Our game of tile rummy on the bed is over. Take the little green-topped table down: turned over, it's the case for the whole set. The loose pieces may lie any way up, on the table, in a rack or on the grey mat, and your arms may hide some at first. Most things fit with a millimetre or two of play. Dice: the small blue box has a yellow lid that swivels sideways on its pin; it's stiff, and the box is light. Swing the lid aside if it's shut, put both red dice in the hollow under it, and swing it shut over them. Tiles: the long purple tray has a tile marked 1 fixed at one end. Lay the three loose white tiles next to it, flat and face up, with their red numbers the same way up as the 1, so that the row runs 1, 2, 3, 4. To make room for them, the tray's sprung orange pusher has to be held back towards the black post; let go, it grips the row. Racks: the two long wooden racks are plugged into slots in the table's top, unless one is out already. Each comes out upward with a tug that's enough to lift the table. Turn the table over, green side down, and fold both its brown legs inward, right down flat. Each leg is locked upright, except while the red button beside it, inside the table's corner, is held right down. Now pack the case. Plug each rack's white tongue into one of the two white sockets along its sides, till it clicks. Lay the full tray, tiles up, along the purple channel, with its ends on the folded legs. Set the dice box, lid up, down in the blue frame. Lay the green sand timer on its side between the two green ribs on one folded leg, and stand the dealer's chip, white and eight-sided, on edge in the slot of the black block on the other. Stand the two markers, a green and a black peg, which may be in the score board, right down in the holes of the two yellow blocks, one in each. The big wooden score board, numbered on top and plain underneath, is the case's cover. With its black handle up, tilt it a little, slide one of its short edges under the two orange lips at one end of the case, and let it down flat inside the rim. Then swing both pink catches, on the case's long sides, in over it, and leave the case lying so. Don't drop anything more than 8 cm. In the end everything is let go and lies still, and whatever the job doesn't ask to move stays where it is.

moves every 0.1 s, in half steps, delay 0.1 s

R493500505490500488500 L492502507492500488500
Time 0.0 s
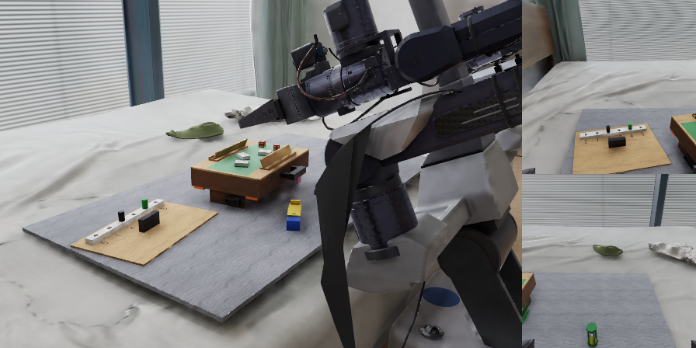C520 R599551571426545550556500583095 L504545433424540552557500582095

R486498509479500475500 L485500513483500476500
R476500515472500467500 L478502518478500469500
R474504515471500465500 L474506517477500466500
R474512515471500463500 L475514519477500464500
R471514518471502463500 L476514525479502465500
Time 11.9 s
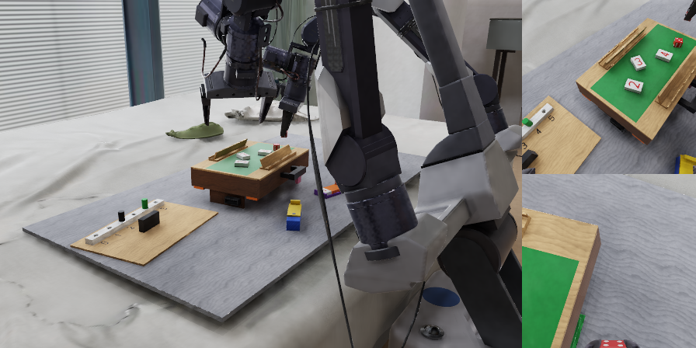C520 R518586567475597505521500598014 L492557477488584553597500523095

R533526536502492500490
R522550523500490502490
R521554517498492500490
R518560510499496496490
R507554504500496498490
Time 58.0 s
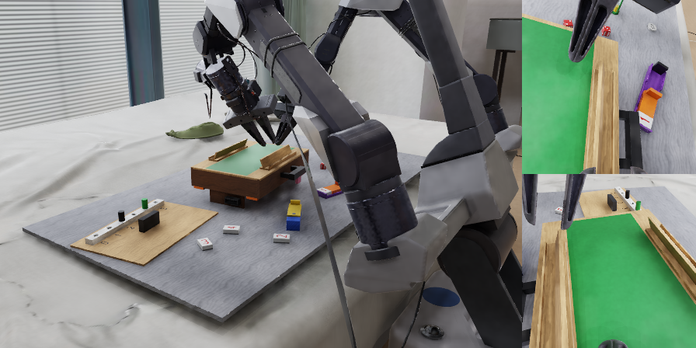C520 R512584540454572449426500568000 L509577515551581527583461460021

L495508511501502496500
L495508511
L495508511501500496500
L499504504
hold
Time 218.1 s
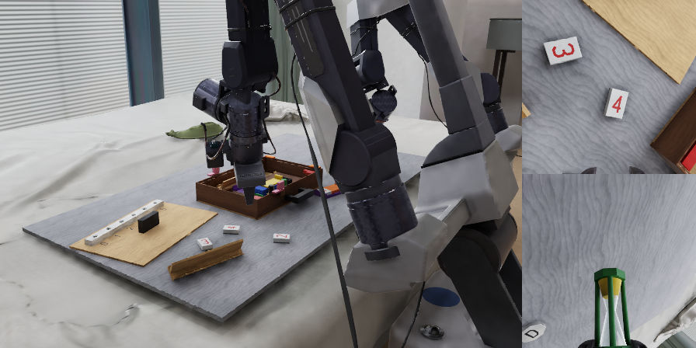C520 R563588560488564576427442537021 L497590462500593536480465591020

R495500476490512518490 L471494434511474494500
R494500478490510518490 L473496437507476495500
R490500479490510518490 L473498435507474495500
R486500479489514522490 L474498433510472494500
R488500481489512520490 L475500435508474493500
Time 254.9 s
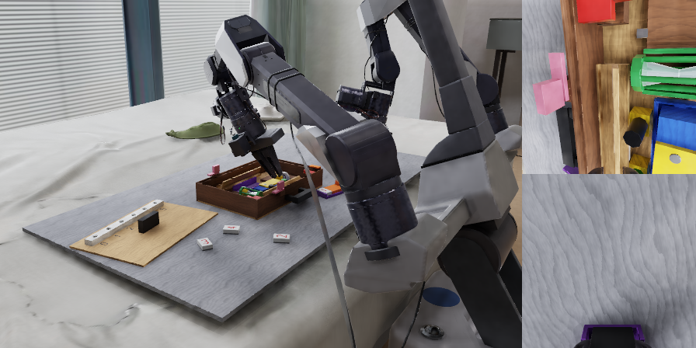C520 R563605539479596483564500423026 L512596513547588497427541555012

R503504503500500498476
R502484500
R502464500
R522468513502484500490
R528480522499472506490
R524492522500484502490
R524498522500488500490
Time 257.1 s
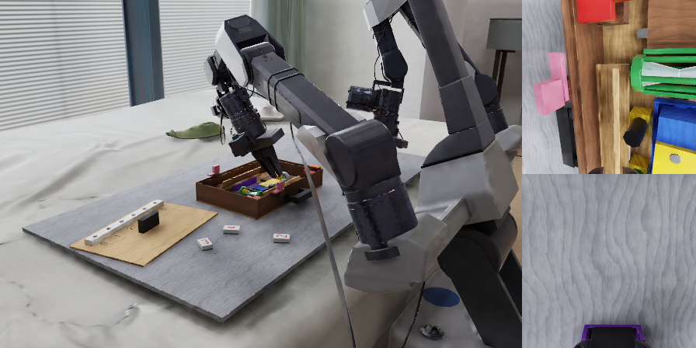C520 R573605545484596478581500442026 L512596513547588497427541555012

R502504500
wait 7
R502502500500500498514
R502502500500500498511
R502502500500500498508
R504502499
R504502499
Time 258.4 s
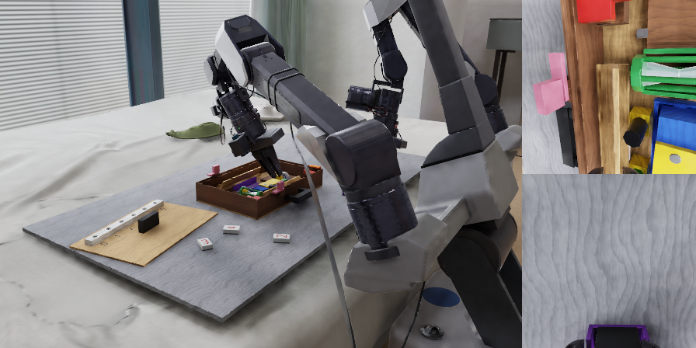C520 R573605545483596479581501442035 L512596513547588497427541555012

R506502499
R508492502
R508482502
R505460505
R498440510
R482442498501500506507
R468454485502500509507
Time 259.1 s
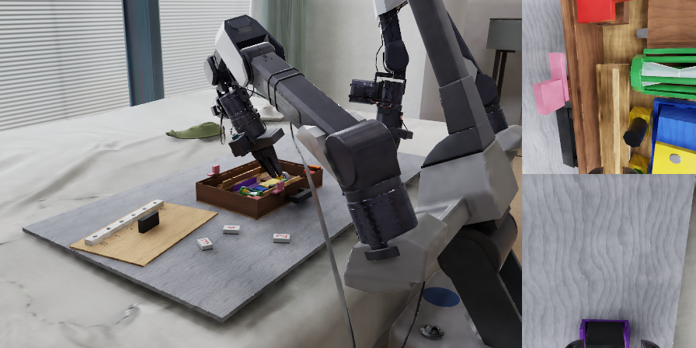C520 R577599545489597478582497442036 L512596513547588497427541555012

R474474486500500508500
R487486493
R494494501
R496494501
R496496501
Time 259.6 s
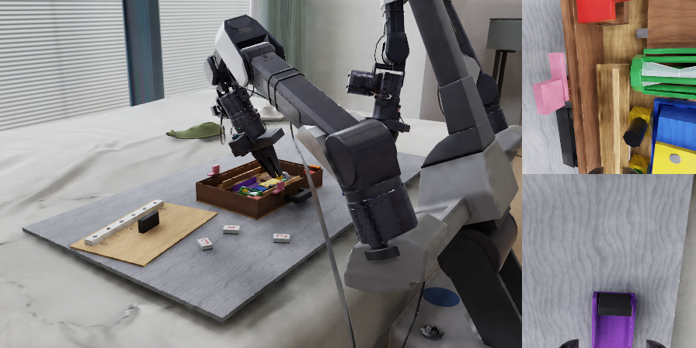C520 R574595543486597479582499442041 L512596513547588497427541555012

R496496501
R496496501
R498496502
R496496501
R496496501
R496496501
R496496501
R496496501
R505524505500504502500
R514552509500508502500
R523558505501506496500
R523548499500502492500
R509530498
R506520499
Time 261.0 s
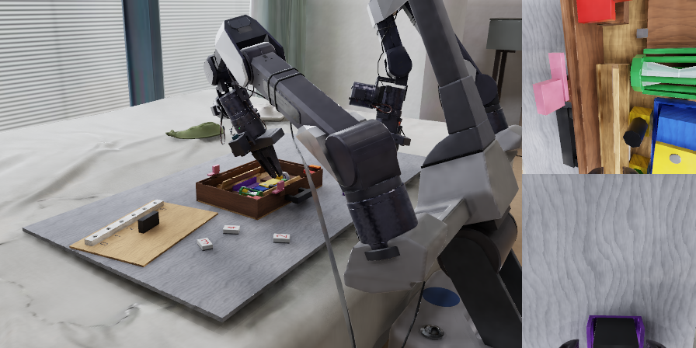C520 R574604544483596479579501439041 L512596513547588497427541555012

R504510501500500498460
R502504500500500500460
R502502502500500500472
R502502502500500498475
R502502502500500498475
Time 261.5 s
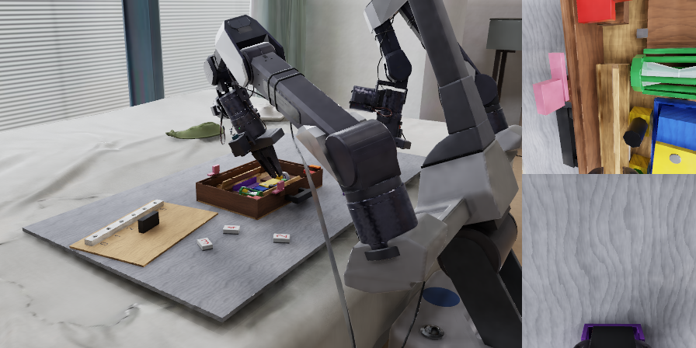C520 R575605544483596479579500439026 L512596513547588497427541555012

R502502502500500498475
R503482503
R502462502
R504468517502496502490
R496482530500496508490
R505496536502498502490
R507500532
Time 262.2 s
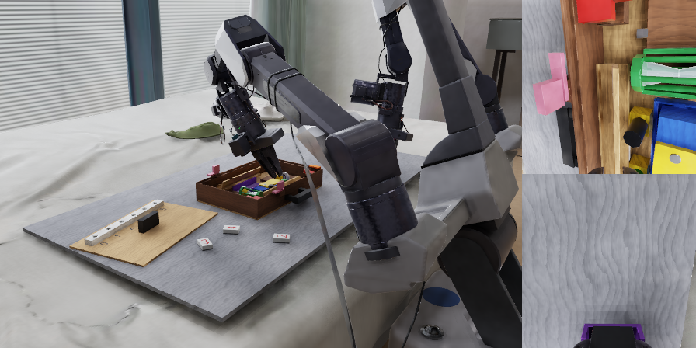C520 R577602547486597479582499442026 L512596513547588497427541555012

R502506519
R498510508
R498514502
R502516500
R504512501
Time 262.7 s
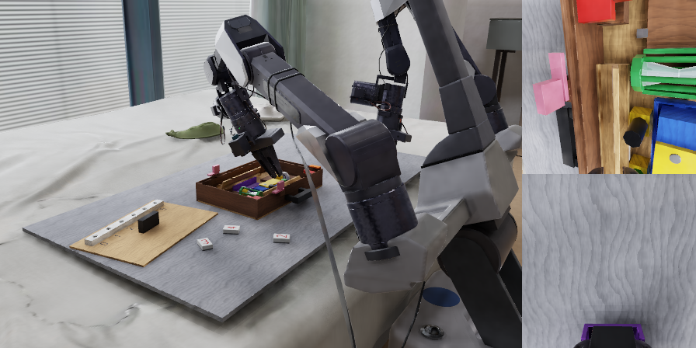C520 R577603550485597480581501442026 L512596513547588497427541555012

R504512501
R502512500
R504508499
R504504501
R504502501
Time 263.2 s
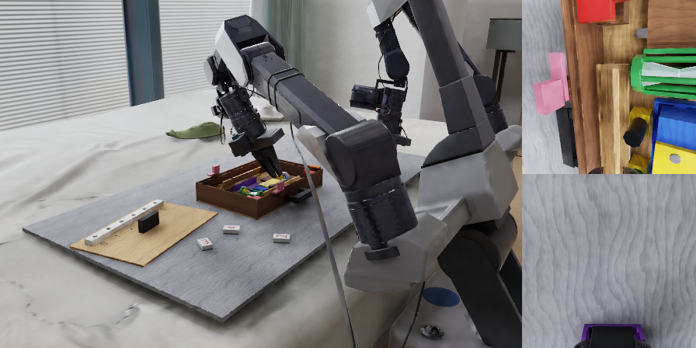C520 R577605550484596479581500442026 L512596513547588497427541555012

R504502501
R504502501
R504502501
R504502501
R504502501
R504502501
R504502501
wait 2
R504502501
R502502500500500500514
R502502500500500500511
R504502501500500498508
R507502497
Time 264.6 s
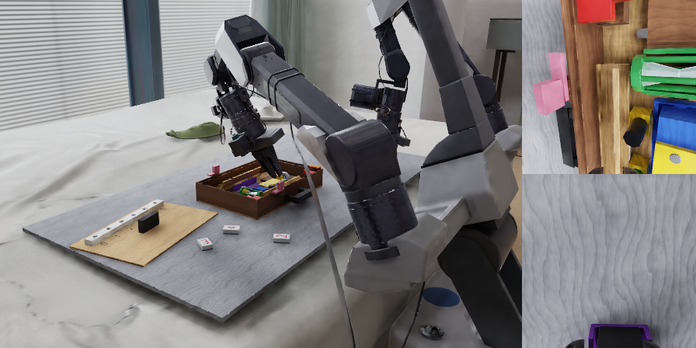C520 R576605550483596479581502442035 L512596513547588497427541555012

R507502495
R507502495
R509492498
R510482500
R507458504
R492438508
R476440499500500508507
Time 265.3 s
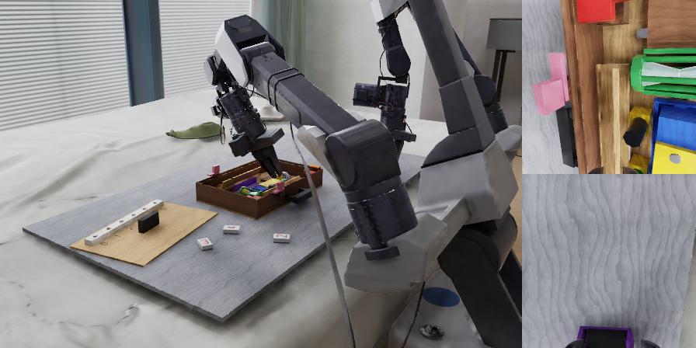C520 R581602550490597478582496442035 L512596513547588497427541555012

R466452486502500511507
R472472486500500508500
R484486490499498506500
R488492497
R490492498
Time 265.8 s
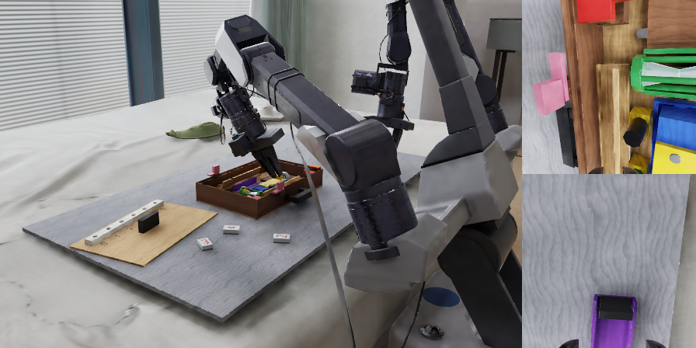C520 R578596549487597479582498442041 L512596513547588497427541555012

R490492498
R490492498
R490494500
R490494500
R490494500
R490494500
R490494500
R490494500
R494494499
R496496499
R498498500
R498498498
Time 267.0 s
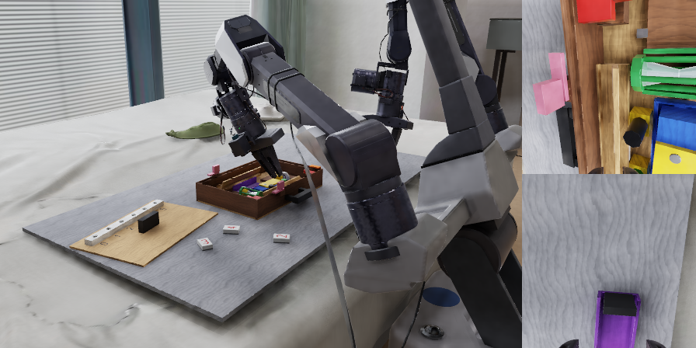C520 R577595549486597479582499442041 L512596513547588497427541555012

hold
R510526500500508502500
R522554503500518502500
R533546499499512494500
R528538496498504489500
R507532497
R507528497
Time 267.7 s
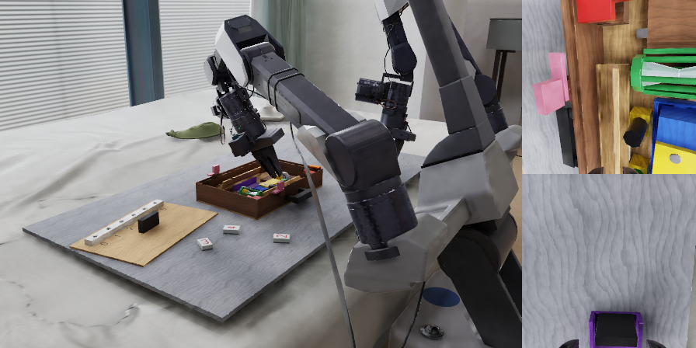C520 R578602549482596481577502437041 L512596513547588497427541555012

R513522495
R509510498498502498460
R507506497498502498460
R506502499500502498474
R504502499500500498476
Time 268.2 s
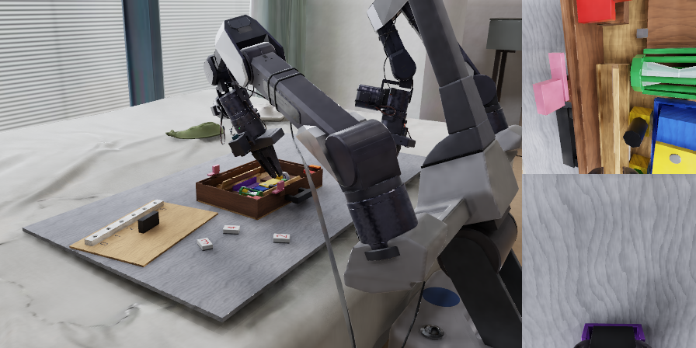C520 R578605549482596480577501436026 L512596513547588497427541555012

R504502499500500498476
R504502499500500498476
R504482501
R504462501
R506470518500494502490
R497484532501490506490
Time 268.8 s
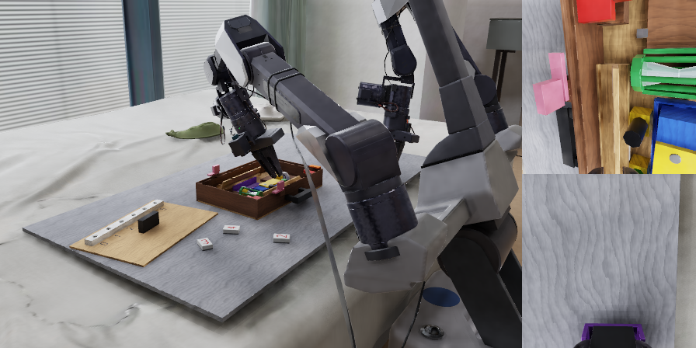C520 R581602549486597479578498437026 L512596513547588497427541555012

R504498540502492502490
R505500532500494500490
R502500521
R498506508
R498512502
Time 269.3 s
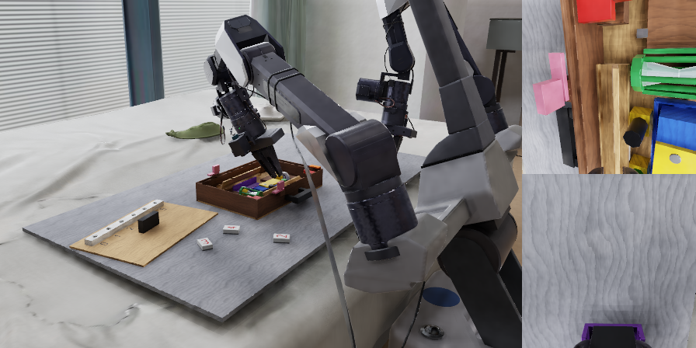C520 R581602555485597479581500442026 L512596513547588497427541555012

R500516500
R504520499
R507514497
R509512496
R507512497
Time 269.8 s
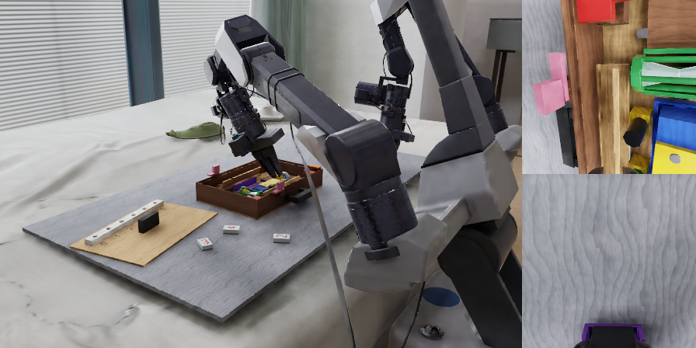C520 R580604555484597480581501442026 L512596513547588497427541555012

R507510497
R507506497
R507504497
R507502497
R507502497
R507502497
R507504497
R507502497
R507502497
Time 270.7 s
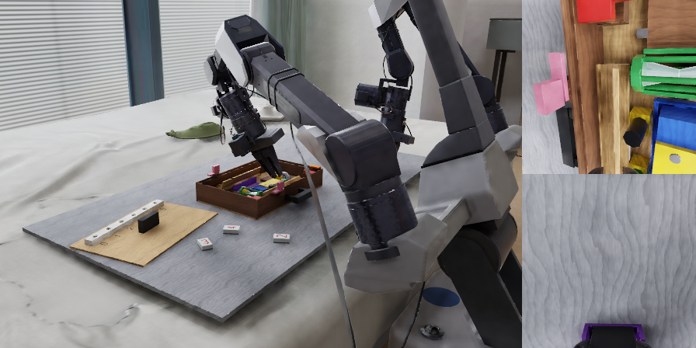C520 R580605555483596479581501442026 L512596513547588497427541555012

R506502499
R504502499
R504502499
R504502499
R502502498
R500500500
R500500500498500498514
R504500499498500498511
R504500499500500498508
hold
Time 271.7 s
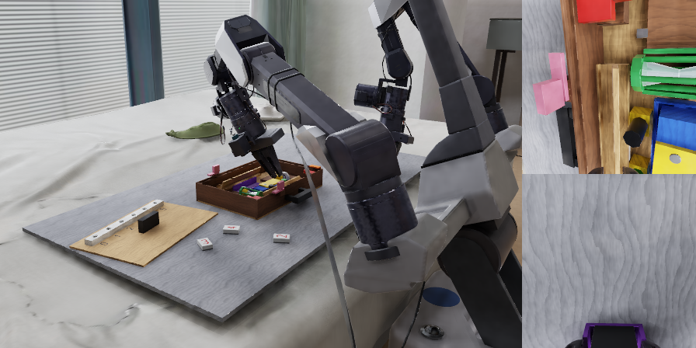C520 R580605555484596479581501442035 L512596513547588497427541555012

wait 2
R500490500
R500480500
R498458500
R489440502
R484446497501500506507
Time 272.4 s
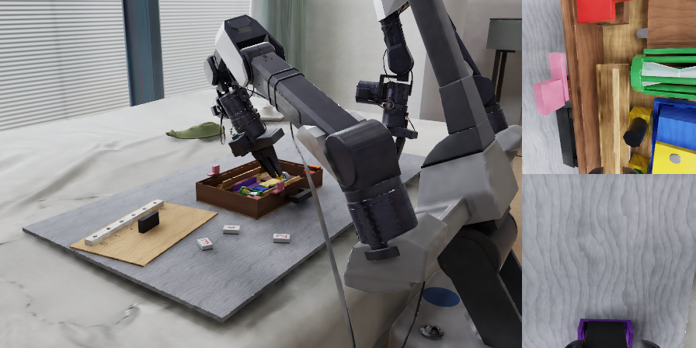C520 R583601555488597478581497442035 L512596513547588497427541555012

R479458491500500508507
R485478493501498506505
R490490498
R492496500
R494496501
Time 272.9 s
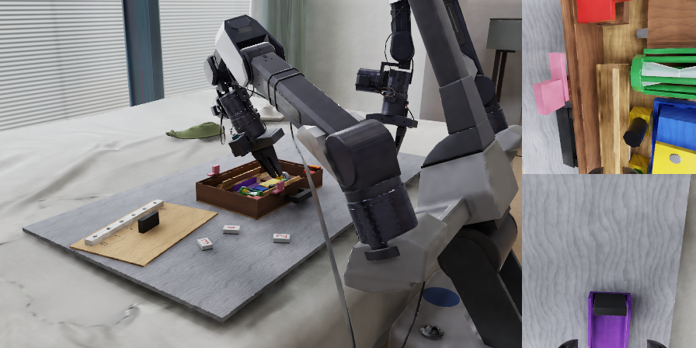C520 R581595554486597479582499442042 L512596513547588497427541555012

R494496499
R494496499
R494498501
R494498501
R494498501
R494498501
R494498501
R494498501
R494498501
R501526506500502502500
R510554512500504502500
R521560507499504496500
R523550497498504491500
R509532496
R507520495
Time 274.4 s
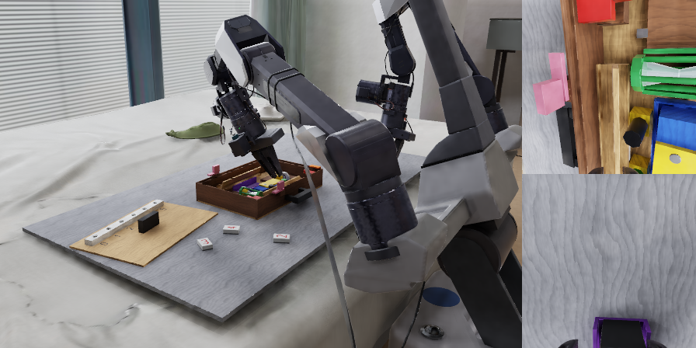C520 R580604556483597480580502441042 L512596513547588497427541555012

R507510497498500498460
R507504497498500498460
R502502500500500500473
R502502500500500498475
R502502500500500498475
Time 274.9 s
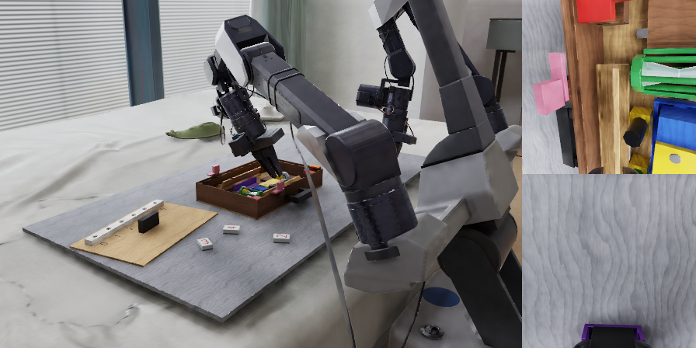C520 R581605555484596479581500441026 L512596513547588497427541555012

R502502500500500500475
R502482502
R502462500
R499468531
R494484558503498505490
R497498551
R504500540
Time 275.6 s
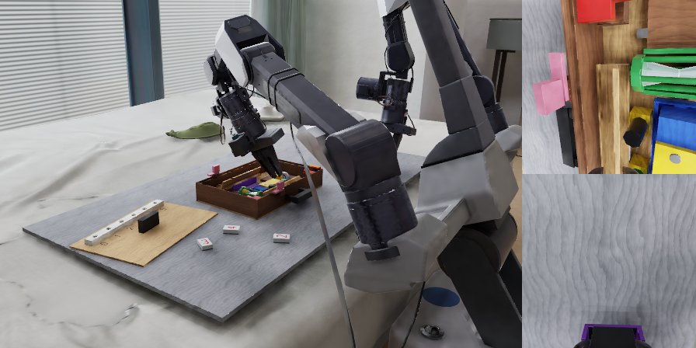C520 R582601560486597479582500442026 L512596513547588497427541555012

R505500536
R503500542
R503500533
R502500519
R500508508
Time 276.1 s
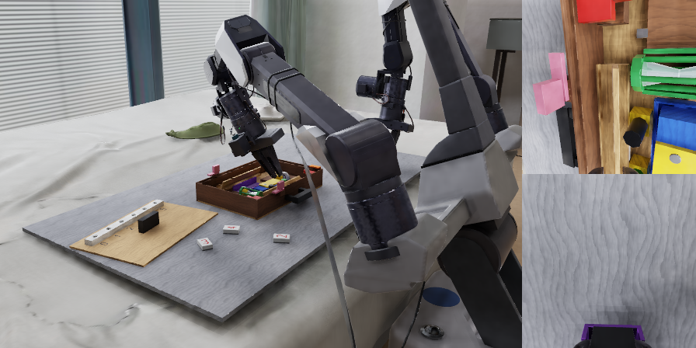C520 R583601568485597480581500442026 L512596513547588497427541555012

R500514502
R500518500
R502518498
R503512497
R505512495
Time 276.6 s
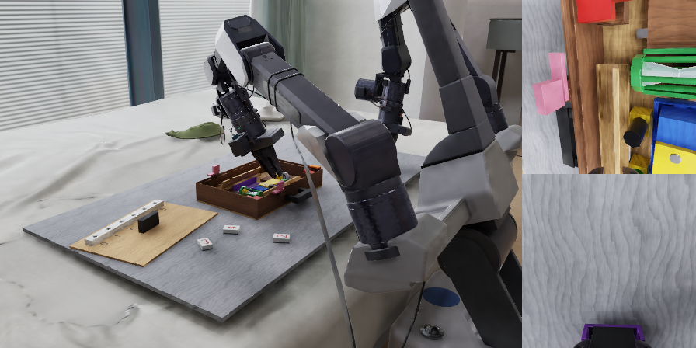C520 R582604569485597480581501442026 L512596513547588497427541555012

R505512497
R505510497
R507506497
R507504497
R507504497
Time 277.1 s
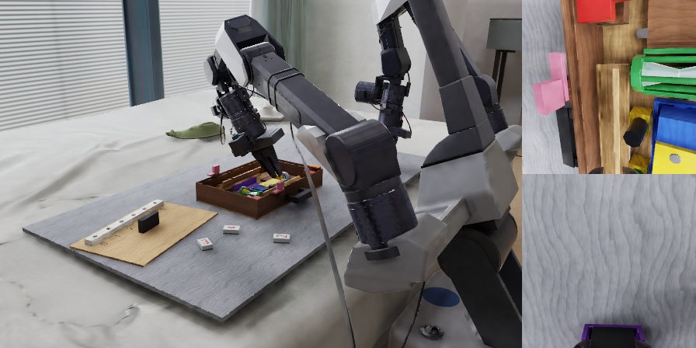C520 R582605569484597479581501442026 L512596513547588497427541555012

R507504497
R507504497
R507502497
R505502497
R505502497
R504502499
R504502499
R504502499
R504502499
R502502498
R500500498
R500500500498498500514
R502500498498498498510
R502500498498500498508
hold
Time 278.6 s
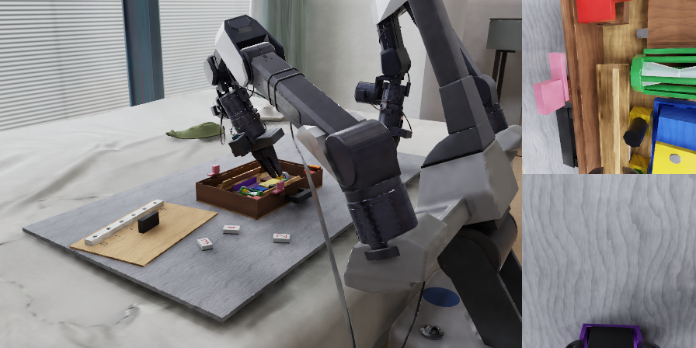C520 R583605569485597479582500442035 L512596513547588497427541555012

hold
hold
R500490502
R500480502
R500458508
R499442512
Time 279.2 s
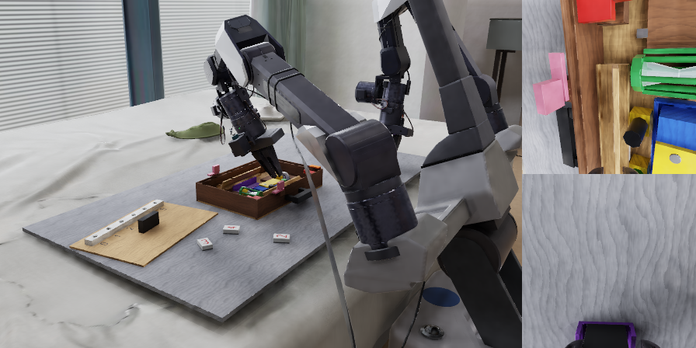C520 R584604568487597477582497442035 L512596513547588497427541555012

R489446502505500505507
R482460490505500507507
R486478487
R493490494
R498496498
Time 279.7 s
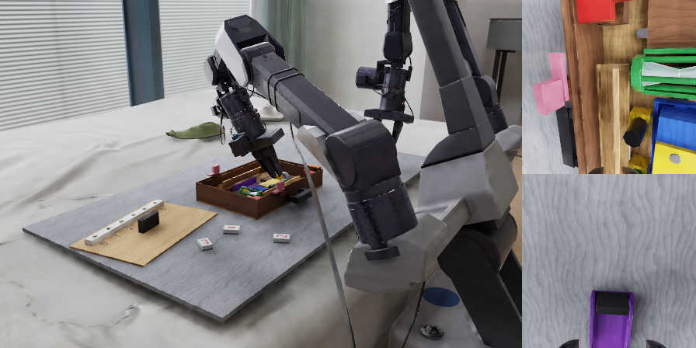C520 R582595568485597478582500442041 L512596513547588497427541555012

hold
hold
R503518505500504500500 L500472490499494506535
R508540508500510500500 L500444480497488512535
R515548505498510498500 L500428482501490513522
R519542498497506495500 L501448466503488515505
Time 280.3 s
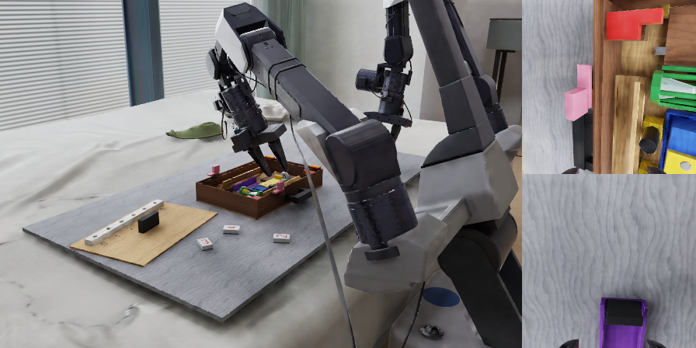C520 R582599569482597481580503440041 L512591510544590496423540550043

R511532498 L503476441501486516500
R507526495 L506486424499486516500
R505518495 L504486425498484518500
R505512495 L502486427498482518500
R503510497 L504488427501484516500
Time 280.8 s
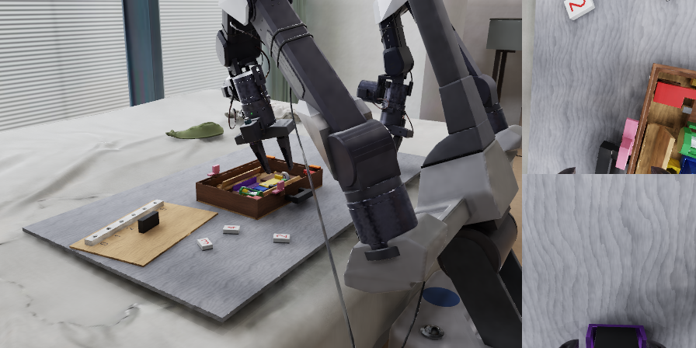C520 R583605569483597480579501438041 L513587495530595500412528538046

R503506497498502498460 L506492428501486516500
R503504497498502498460 L504492425498484518500
R500500502500500500471 L504494427498484518500
R500500500500500500476 L506498428499484516500
R500500502500500500476 L506502428499484516500
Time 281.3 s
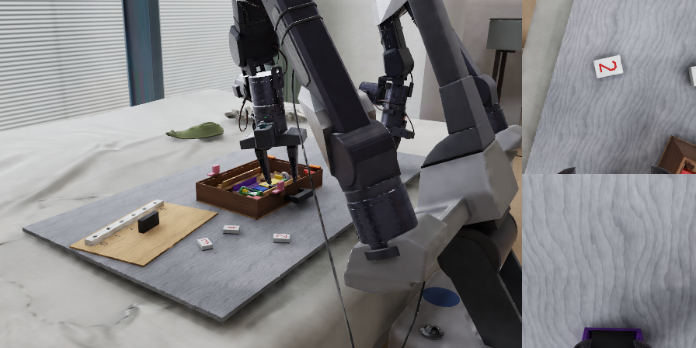C520 R584606569484597480578500438026 L513587476515599501404515524046

R500500502500500500475 L505504429498484518500
R498486502 L504530454499486516500
R498472502 L503556476499488512500
R498466502 L504568482496490509500
R491446504503500505490 L506544483495496505500
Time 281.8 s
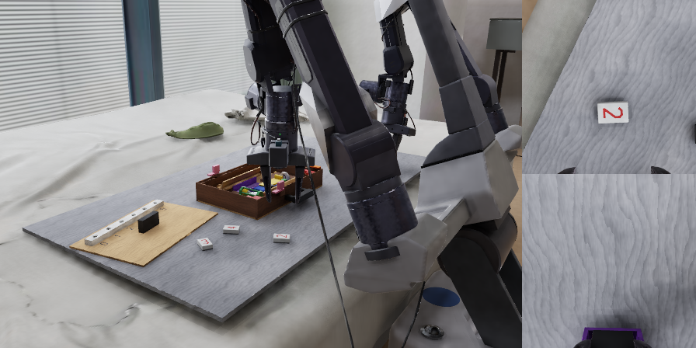C520 R585603568486597478578497438026 L513594466501600502401501511046

R491428504503500505490 L502518490
R487418505505500507490 L498504498
R460434497506498510490
R437452486506498510490
R433464479504496509490
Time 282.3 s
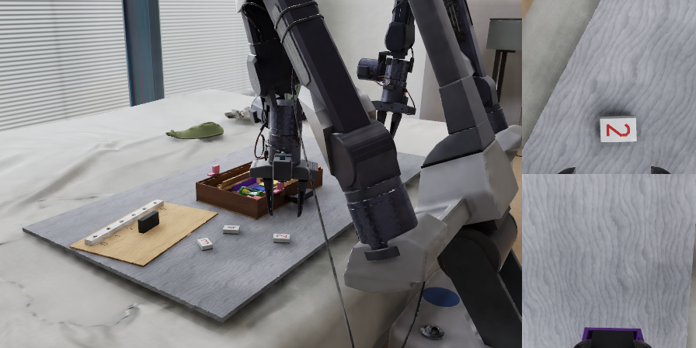C520 R581589568485597481577500437026 L514598464500600500400500510046

R434480473501496504490
R429490470501496504490
R425498467501494506490
R428502466499494504490
R427502468
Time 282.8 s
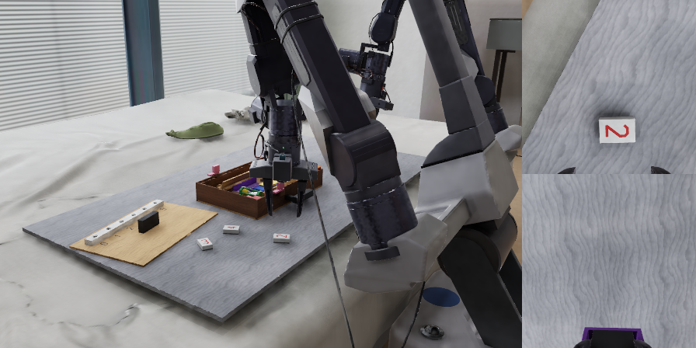C520 R564585562480597483578505438026 L514598464500600500400500510046

R427502468502496502490
R427504468
R428504466500496502490
R427504468
R430504466502498502490
